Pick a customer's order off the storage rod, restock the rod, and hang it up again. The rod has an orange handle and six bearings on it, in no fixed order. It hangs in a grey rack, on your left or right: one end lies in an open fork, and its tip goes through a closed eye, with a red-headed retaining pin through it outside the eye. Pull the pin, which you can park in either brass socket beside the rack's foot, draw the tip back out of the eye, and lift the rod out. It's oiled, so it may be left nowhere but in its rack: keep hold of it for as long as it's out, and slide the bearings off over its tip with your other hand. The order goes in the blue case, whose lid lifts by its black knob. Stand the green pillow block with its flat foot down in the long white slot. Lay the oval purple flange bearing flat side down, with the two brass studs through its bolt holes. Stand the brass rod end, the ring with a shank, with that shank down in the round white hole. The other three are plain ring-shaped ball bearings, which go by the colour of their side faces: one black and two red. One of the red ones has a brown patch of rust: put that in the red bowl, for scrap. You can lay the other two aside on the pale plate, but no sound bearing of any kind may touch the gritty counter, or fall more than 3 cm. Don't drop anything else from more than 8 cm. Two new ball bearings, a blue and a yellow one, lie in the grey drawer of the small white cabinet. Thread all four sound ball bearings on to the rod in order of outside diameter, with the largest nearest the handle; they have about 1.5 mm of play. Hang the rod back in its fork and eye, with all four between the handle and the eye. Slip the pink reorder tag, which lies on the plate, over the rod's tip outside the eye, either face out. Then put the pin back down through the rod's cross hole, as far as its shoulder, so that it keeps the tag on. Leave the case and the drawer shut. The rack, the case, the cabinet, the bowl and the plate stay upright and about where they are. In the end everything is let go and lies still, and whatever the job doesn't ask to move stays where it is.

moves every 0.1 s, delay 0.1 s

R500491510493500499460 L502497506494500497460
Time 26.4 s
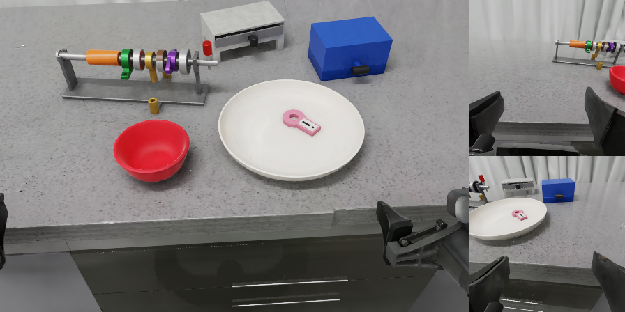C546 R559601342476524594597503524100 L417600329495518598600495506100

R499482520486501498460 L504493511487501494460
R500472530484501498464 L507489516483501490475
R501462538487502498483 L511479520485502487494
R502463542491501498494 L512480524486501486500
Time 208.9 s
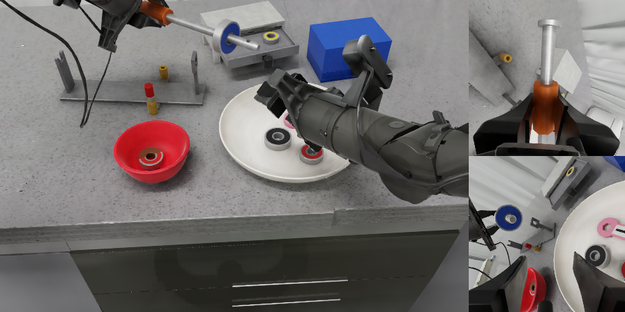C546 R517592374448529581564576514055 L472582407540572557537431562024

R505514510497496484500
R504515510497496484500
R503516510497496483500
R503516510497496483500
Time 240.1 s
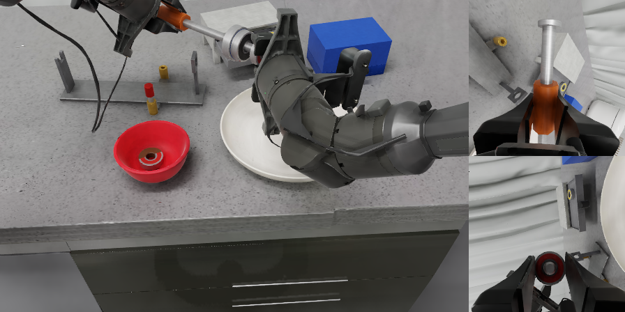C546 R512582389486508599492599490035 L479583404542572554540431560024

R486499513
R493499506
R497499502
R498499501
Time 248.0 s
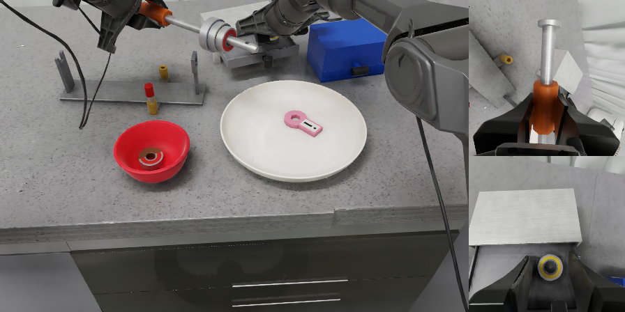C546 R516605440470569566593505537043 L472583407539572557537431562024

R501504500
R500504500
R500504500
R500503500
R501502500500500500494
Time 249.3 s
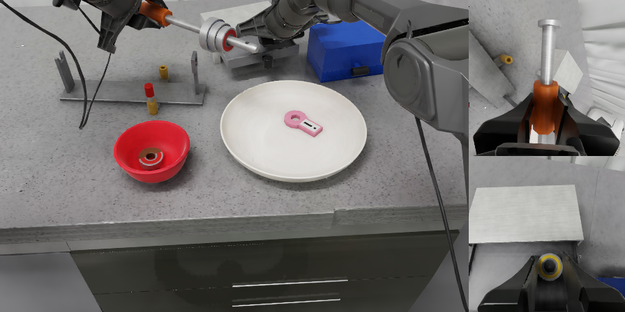C546 R516606440470569565593505538029 L472583407539572557537431562024

R500499500500500500472
R500500500500500500472
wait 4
R500491499
R500482499
R500474499
R500469499
R506469495502504506490
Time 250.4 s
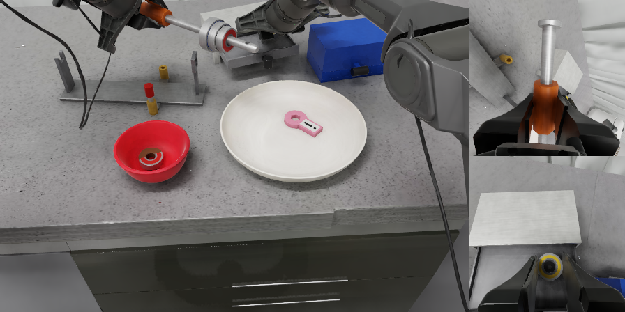C546 R516602440470570565593505538029 L472583407539572557537431562024

R511471491503508513490
R514472488504511518490
R517472488504514521490
R517474486504515521490
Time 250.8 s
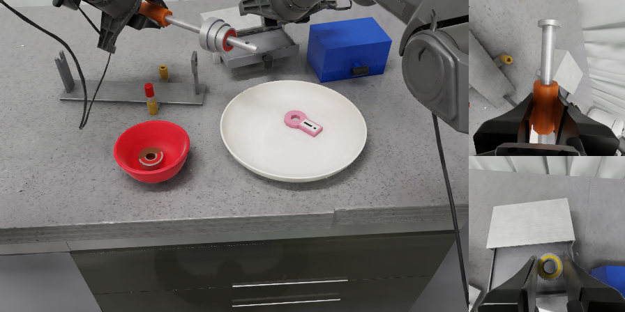C546 R518595436467565568594515532029 L472583407539572557537431562024

R516475485504515521490
R514477483505514522490
R514479482505514522490
R513481481505514522490
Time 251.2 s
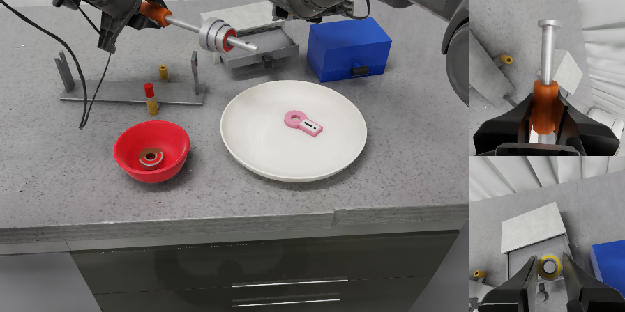C546 R524587429464555576592537517029 L472583407539572557537431562024

R513482481504515522490
R512484480504514521490
R511486479505514521490
R510488479505514521490
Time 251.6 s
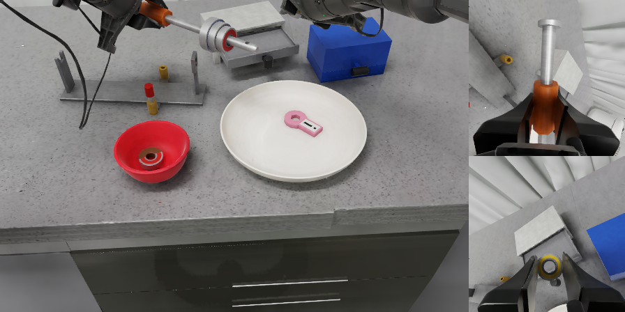C546 R527582422465545582584554506029 L472583407539572557537431562024

R509490478504514521490
R507491477504513521490
R505493476504513521490
R504496475504512521490
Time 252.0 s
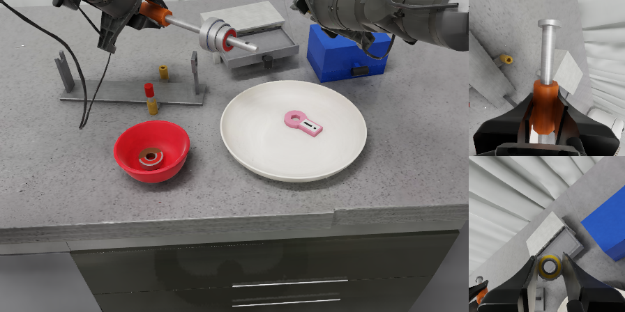C546 R531577413469534589570572497029 L472583407539572557537431562024

R504497474504511521490
R502499473504510521490
R501500473505509520490
R498501472505509519490
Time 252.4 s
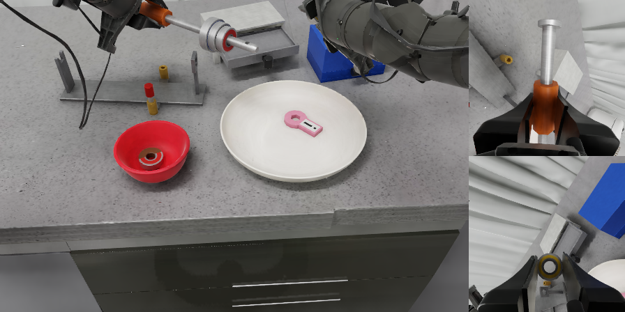C546 R533574401475521594547588492029 L472583407539572557537431562024

R497502471504509520490
R494505470503507521490
R491508470502506521490
R481513475500504519490
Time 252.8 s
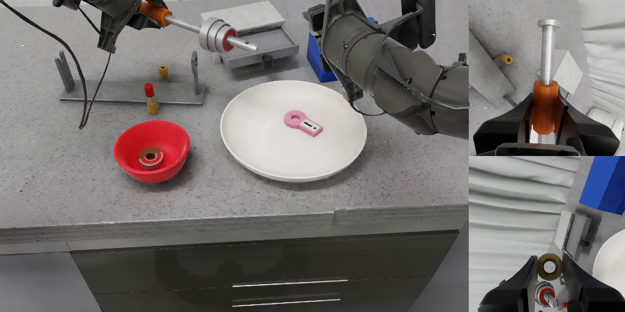C546 R532573390479512597524597493029 L472583407539572557537431562024

R476515482499503516490
R476517488498502512490
R477518497498503507490
R478519504498503503490
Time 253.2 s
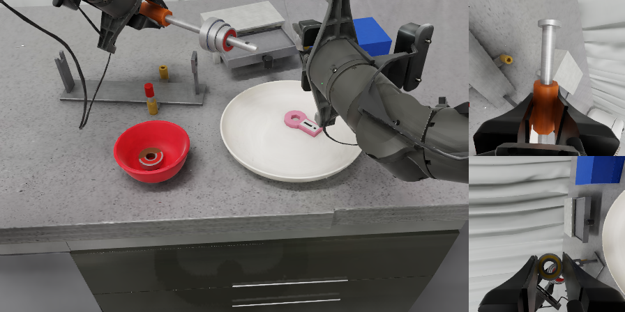C546 R526574381482507598498600493029 L472583407539572557537431562024

R479520508498502500490
R480517510499501500490
R480513510499500499490
R480512509499500498490
